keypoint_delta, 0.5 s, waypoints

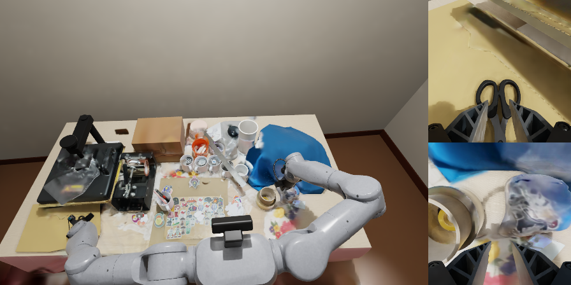R 346 1102 532, 0 100 0, 97 0 25, 21. L -753 1169 389, -58 70 42, 58 0 81, 23. Camera 1214, -2 79 62, 100 3 0

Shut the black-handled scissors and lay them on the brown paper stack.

R500500500496500499504500501 L511484493498501496502501504
